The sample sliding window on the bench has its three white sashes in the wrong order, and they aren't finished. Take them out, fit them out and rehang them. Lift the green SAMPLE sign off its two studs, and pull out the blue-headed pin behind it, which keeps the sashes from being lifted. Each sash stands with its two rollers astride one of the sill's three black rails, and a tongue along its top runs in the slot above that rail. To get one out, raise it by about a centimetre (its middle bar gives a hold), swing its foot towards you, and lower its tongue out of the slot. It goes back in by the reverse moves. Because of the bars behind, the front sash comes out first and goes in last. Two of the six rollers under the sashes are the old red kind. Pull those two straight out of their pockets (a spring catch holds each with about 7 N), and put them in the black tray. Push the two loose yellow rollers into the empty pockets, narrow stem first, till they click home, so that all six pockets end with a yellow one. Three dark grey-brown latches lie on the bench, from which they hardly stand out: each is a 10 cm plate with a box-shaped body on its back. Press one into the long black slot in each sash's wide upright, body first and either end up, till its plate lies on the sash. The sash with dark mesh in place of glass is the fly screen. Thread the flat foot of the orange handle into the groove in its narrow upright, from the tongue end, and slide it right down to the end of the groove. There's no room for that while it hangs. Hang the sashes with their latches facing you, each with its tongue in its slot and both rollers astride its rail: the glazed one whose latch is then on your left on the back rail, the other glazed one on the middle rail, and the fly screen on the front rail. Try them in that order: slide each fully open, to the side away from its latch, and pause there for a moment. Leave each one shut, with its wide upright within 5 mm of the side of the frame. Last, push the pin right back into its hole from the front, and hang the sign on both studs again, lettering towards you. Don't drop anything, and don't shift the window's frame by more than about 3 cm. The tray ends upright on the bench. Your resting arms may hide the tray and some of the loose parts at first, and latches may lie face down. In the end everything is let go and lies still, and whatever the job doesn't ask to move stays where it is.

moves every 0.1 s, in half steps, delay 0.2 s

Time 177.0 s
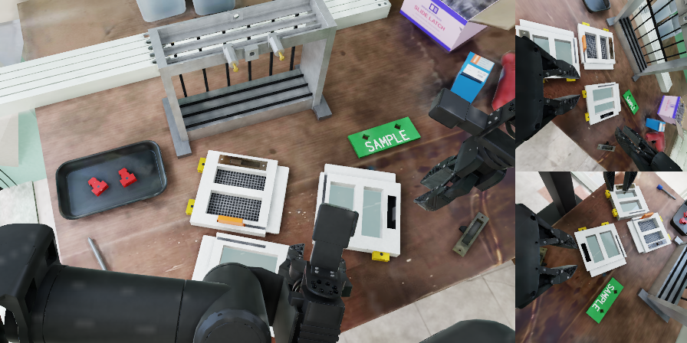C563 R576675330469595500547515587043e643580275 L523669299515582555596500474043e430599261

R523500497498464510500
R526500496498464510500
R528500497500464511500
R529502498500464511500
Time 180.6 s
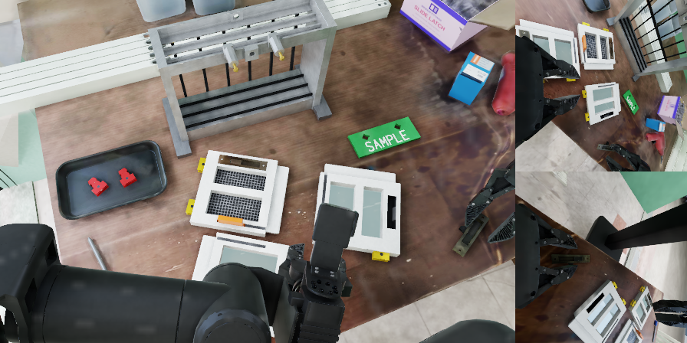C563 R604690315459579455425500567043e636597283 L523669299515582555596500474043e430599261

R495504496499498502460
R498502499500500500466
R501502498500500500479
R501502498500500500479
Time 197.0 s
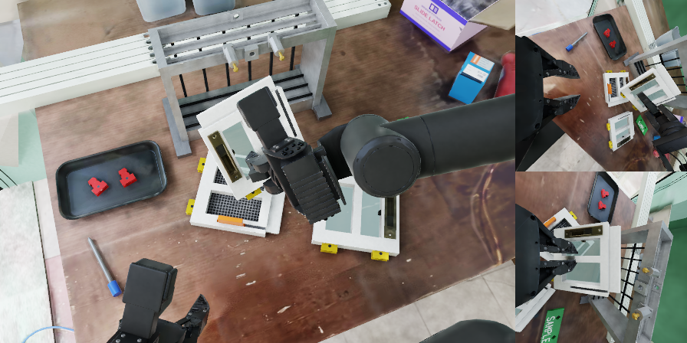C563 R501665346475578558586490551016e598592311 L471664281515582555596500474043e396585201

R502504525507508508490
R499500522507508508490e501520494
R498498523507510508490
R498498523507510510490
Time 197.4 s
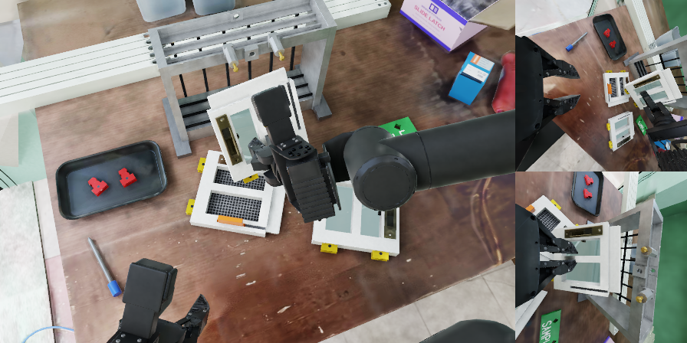C563 R503668354475570567591494540016e599597309 L471664281515582555596500474043e396585201

R495496520507506508490
R496496518506506507490
R496494518506506507490
R496494518506506507490
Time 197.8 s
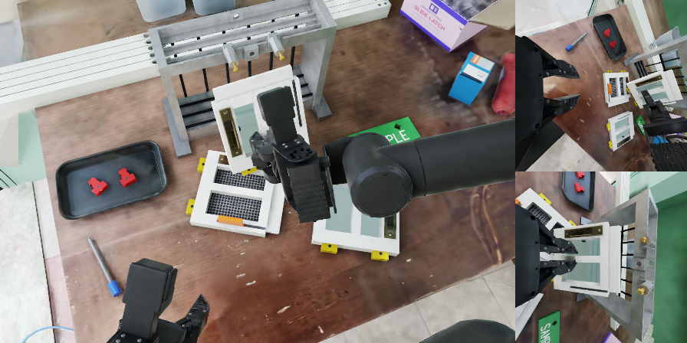C563 R503669358476566571594497534016e599600308 L471664281515582555596500474043e396585201

R494494517506504507490
R495494511505502504490
R495492506
R494490504
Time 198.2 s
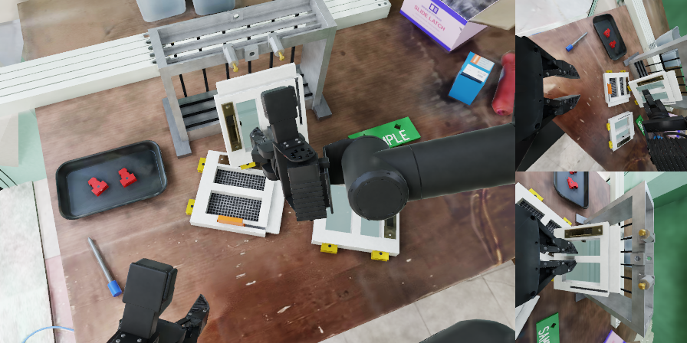C563 R504669361477563574595499531016e598602308 L471664281515582555596500474043e396585201

R494490504
R496490505
R497492503
R498494504
R499496502
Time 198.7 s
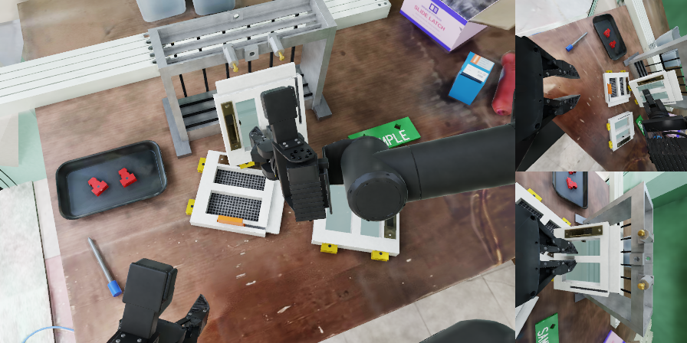C563 R503669361476563574595500530016e598603308 L471664281515582555596500474043e396585201

hold
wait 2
R490498528
R481498557
R482494560
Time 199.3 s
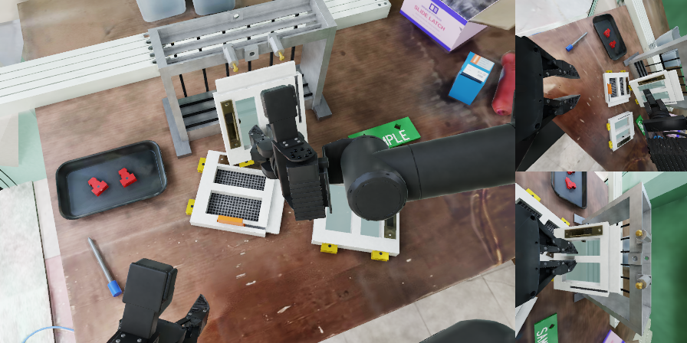C563 R503669362476562574595500531016e598602308 L471664281515582555596500474043e396585201

R482494560
R479498563
R483496558
R487488549e479504504
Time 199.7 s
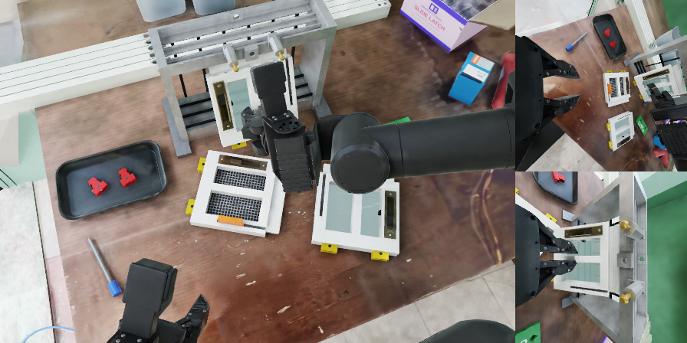C563 R499668373476562574595500531016e593601310 L471664281515582555596500474043e396585201

R487484544e479502502
R489486535507502503490
R494494524512500503490
R495504511512500503490
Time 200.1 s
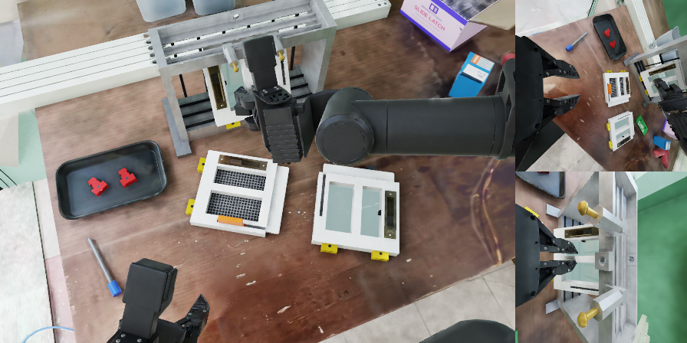C563 R496665384476561576595500530016e588601310 L471664281515582555596500474043e396585201

R497508512512500503490
R497508512512500503490
R498508510510500502490
R498506510512500503490
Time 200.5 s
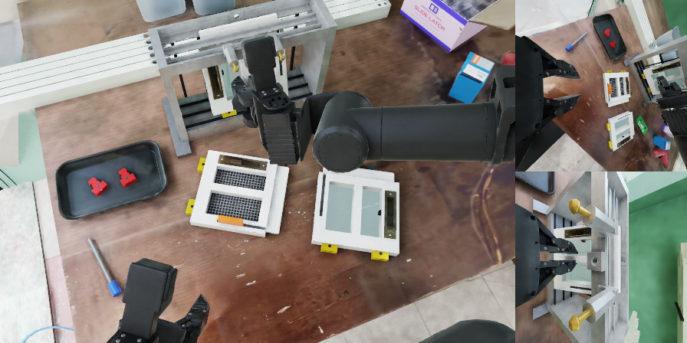C563 R494663387474552581595500530016e587603310 L471664281515582555596500474043e396585201

R495506511512500503490
R498510510510500502490
R498508510512500503490
R498506510512500503490
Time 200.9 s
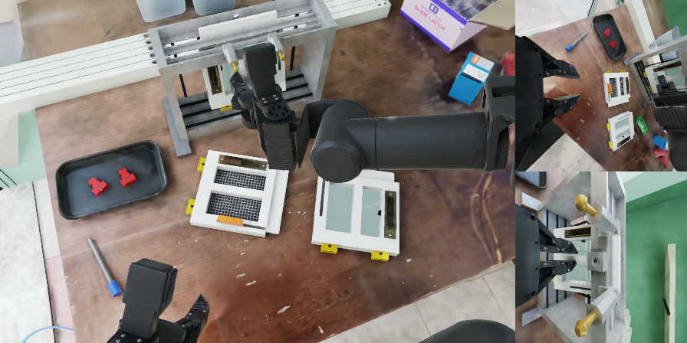C563 R493663390473544585595500530016e586606309 L471664281515582555596500474043e396585201

R499508508512500503490
R497508507512500503490
R499510508512500503490
R498508510512500503490
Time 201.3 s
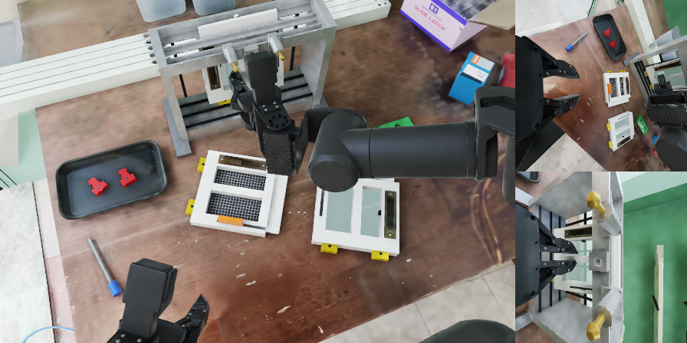C563 R493663393472535589595500530016e584609308 L471664281515582555596500474043e396585201

R498508510512500503490
R496508509512500503490
R496508509512500503490
R498508510512500503490
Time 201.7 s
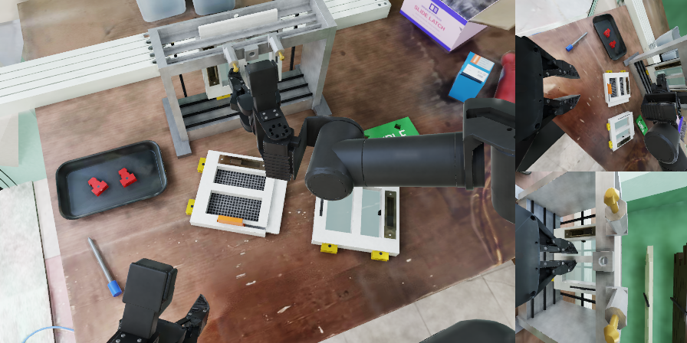C563 R492663395471526592595500530016e581613307 L471664281515582555596500474043e396585201

R498508510512500503490
R500508504505500502490
R502508501
R503506499
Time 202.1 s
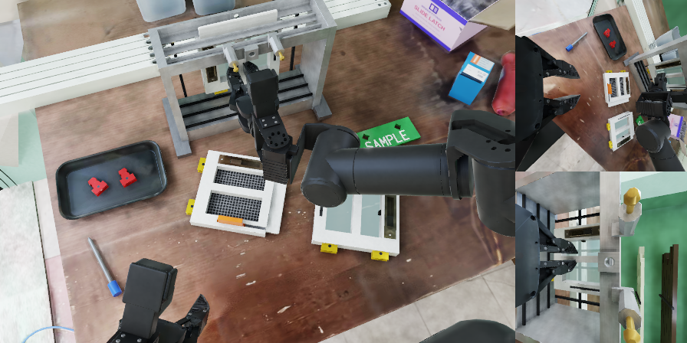C563 R491663397470518594595500530016e578616305 L471664281515582555596500474043e396585201

R502504501
R502504501
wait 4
R501506498
R502512496
R502518496
R499518497
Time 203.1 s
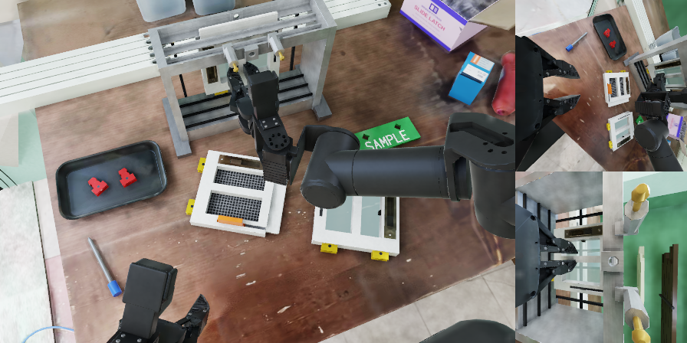C563 R491664397470518594595500530016e577617304 L471664281515582555596500474043e396585201

R496510498503498499514
R496502498503498499506
R499502497500500500505
R502508496
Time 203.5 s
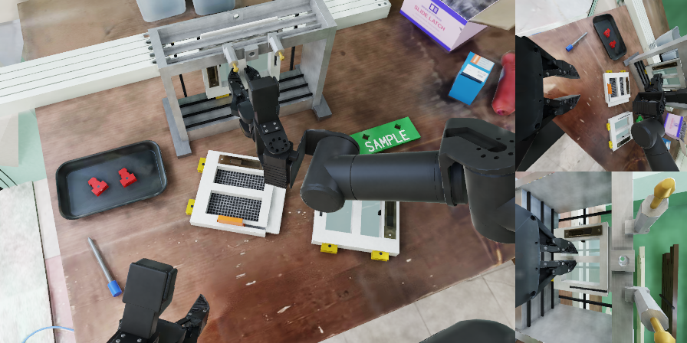C563 R491666397470517594595500530019e577618304 L471664281515582555596500474043e396585201

R502508496
R500508496
R526506505498494499500
R547506512498490499500
R555504518501494498500
R546502514501496498500
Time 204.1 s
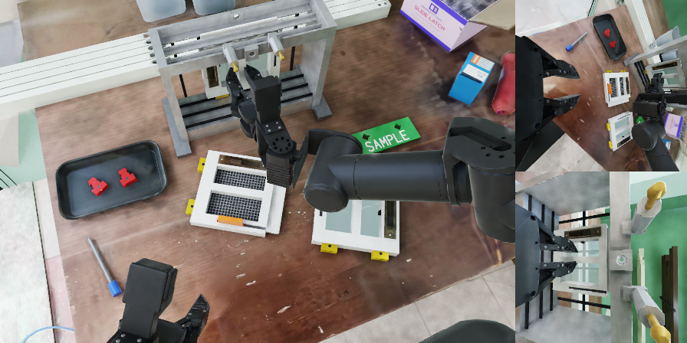C563 R493666397467517593594501534023e579618304 L471664281515582555596500474043e396585201

R533502508500494500500
R535502511501494498500
R531502509
R525502507498496499500
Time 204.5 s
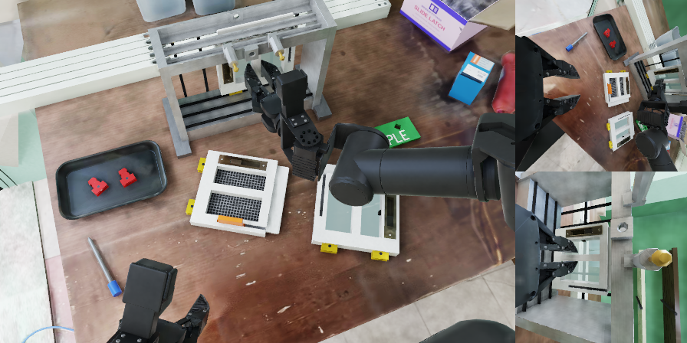C563 R500666400463517591593500538023e587616304 L471664281515582555596500474043e396585201

R517500506
R521500507
R519500506e514506493
R521502507e514506493
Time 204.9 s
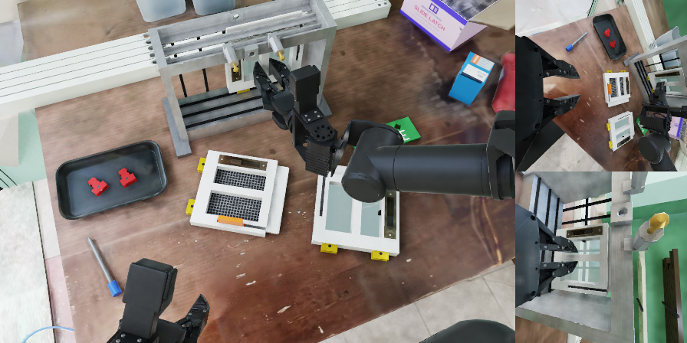C563 R504666401460517590591500540023e591615304 L471664281515582555596500474043e396585201

R519502506
R514502504
R508502501
R505502502
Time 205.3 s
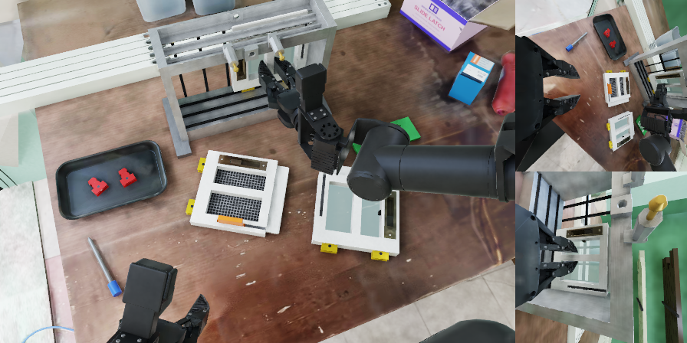C563 R507666402460517590591500540023e593616303 L471664281515582555596500474043e396585201

R505502502
R504500502
R504500502
hold
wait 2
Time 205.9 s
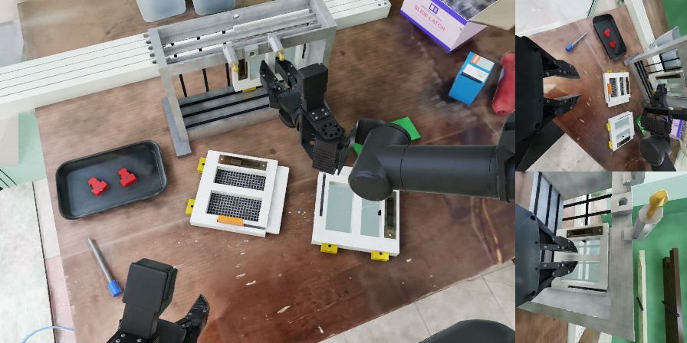C563 R507666402460518590592500540023e592616303 L471664281515582555596500474043e396585201

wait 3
R474500490500504500500
R445500482500506500500
R426500476502504501500
R417498474502502501500
R419500475500504500500
R424500475
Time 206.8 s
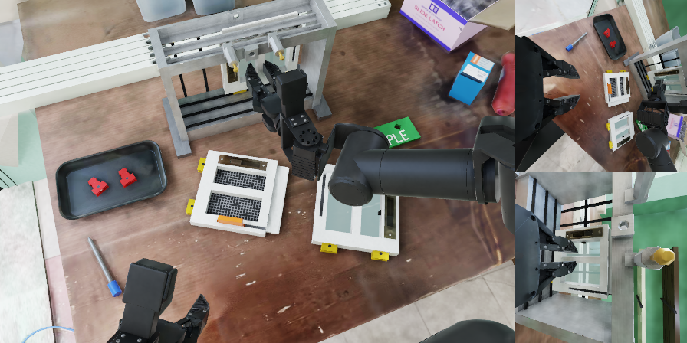C563 R499667399465517592594500535023e585618303 L471664281515582555596500474043e396585201

R432498476500502500500
R446498483e456518487
R452496485500502500500e460516487
R461500485
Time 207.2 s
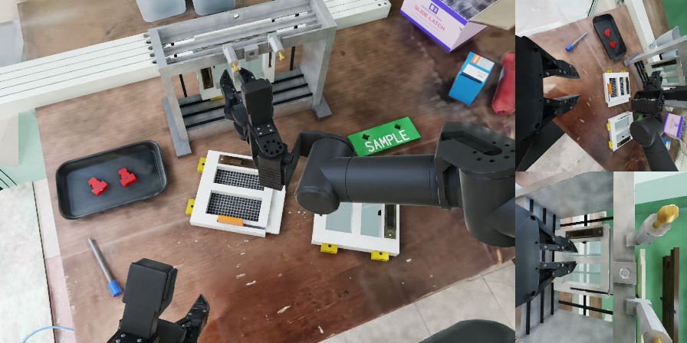C563 R487667396468517593595499532023e574620303 L471664281515582555596500474043e396585201

R466500487499502502500
R472500490
R475500491
R478500490
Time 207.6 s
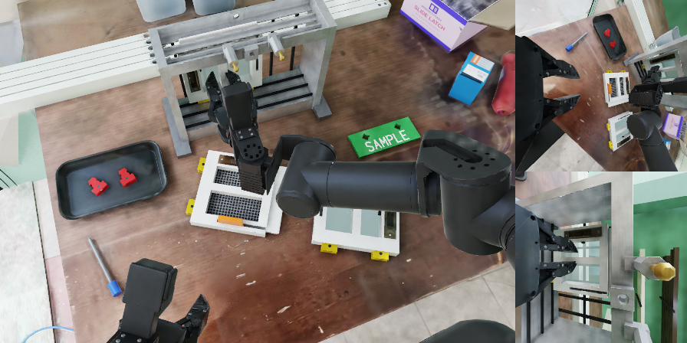C563 R481667394470518594595500530023e569622301 L471664281515582555596500474043e396585201

R478500490
R476500489
R480500491
R485500493
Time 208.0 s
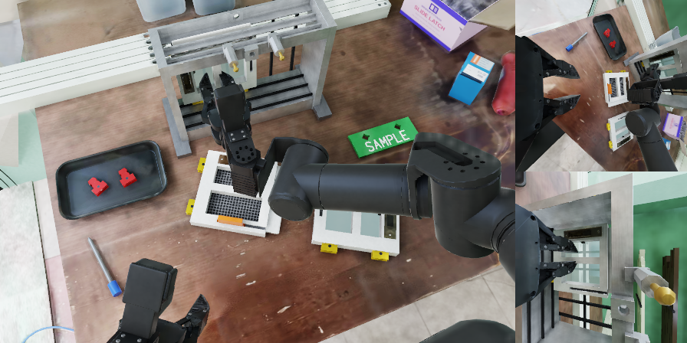C563 R478667393471517594595500530023e566622300 L471664281515582555596500474043e396585201

R491500496
R491500496
R491500496
R492500494
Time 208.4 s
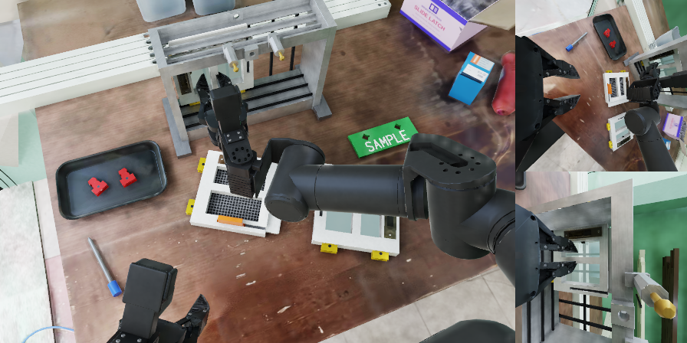C563 R477667393471517594595500530023e565622300 L471664281515582555596500474043e396585201

R495500496
R496500498
hold
hold
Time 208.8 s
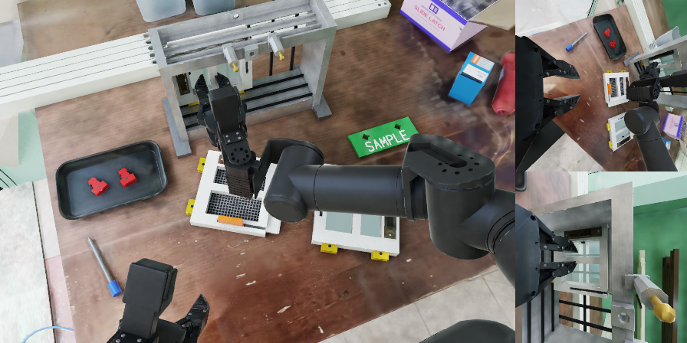C563 R476667392470518594595500530023e564622300 L471664281515582555596500474043e396585201

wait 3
R500500500500500500510
R500500500500500500510
R502500501500500500508
hold
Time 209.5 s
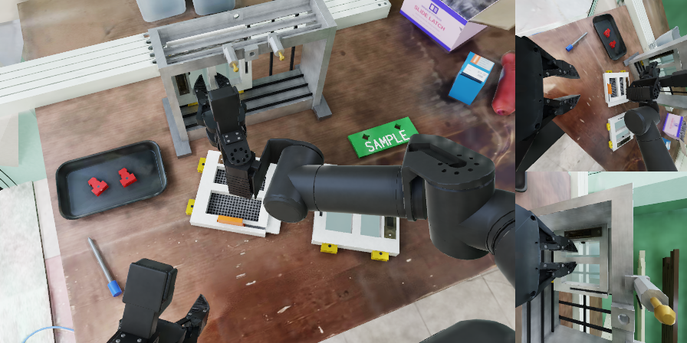C563 R476667392470518594595500530024e564622300 L471664281515582555596500474043e396585201

R512496473
R521494444
R525496430
R518500451
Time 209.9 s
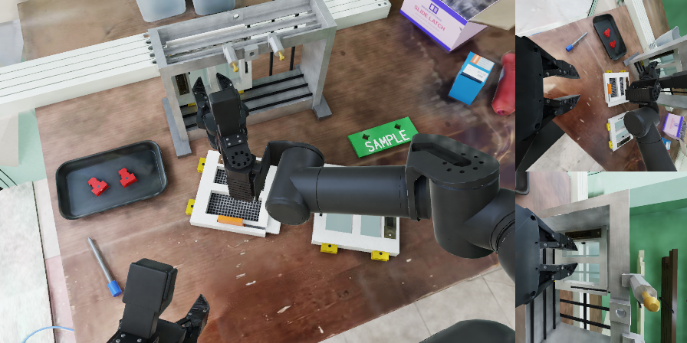C563 R477666389470517594595500530032e567622300 L471664281515582555596500474043e396585201

R519498454
R526496442
R527498429496500498500e545512492
R518500451e533512491
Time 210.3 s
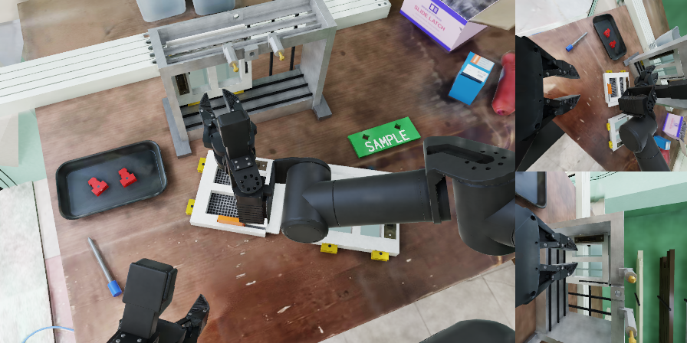C563 R481664377470517594595500530032e575622301 L471664281515582555596500474043e396585201

R531504461487504501500
R547508458477508498500
R545506459477506498500
R544506465472506499500
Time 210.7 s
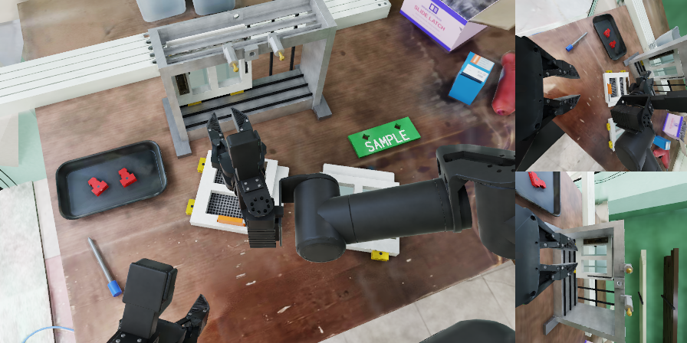C563 R486665366472524593596501529032e582623300 L471664281515582555596500474043e396585201

R556510468463508499500
R562506469463510499500e557486495
R562506469463510499500e553488493
R559512465461510498500
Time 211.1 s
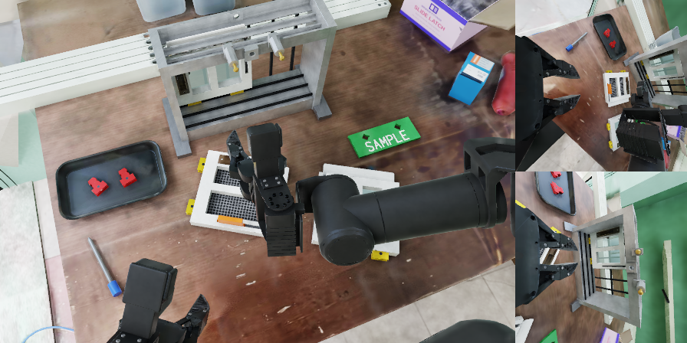C563 R496668358477546586597505523032e592620301 L471664281515582555596500474043e396585201

R560510468462510496500
R560508470461510498500
R561506470463510499500
R563506471464510497500
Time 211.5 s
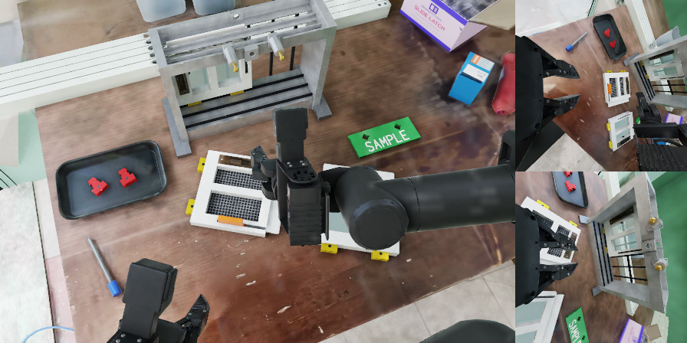C563 R508672350484569570599509514032e601616300 L471664281515582555596500474043e396585201

R561508470464510497500
R561506472464510497500
R561508470462510496500
R561508470462512496500
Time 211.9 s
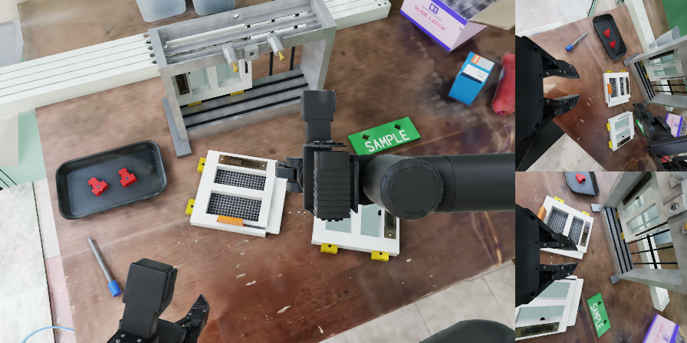C563 R520675342489586549599510505032e609611299 L471664281515582555596500474043e396585201

R562508473464512497500
R564510474464510497500
R564512474464510497500e528464497
R540506489479508497500e514468502
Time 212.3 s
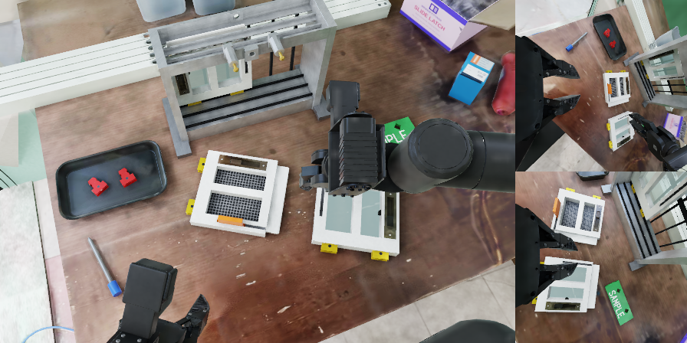C563 R531678334493597523600508497032e616606298 L471664281515582555596500474043e396585201

R536504492482506496500
R536506479477506497500
R544508485477508497500
R526504492487504499500
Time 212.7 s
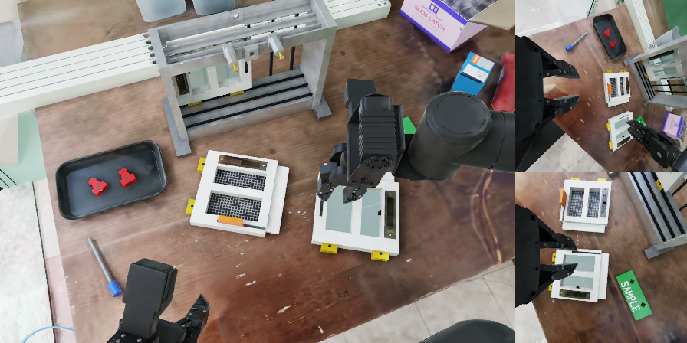C563 R539680329495600504599505491032e619601298 L471664281515582555596500474043e396585201

R521504496490504498500
R519504491487504499500
R523504493488506497500e505484502
R520502494490504498500e505482502
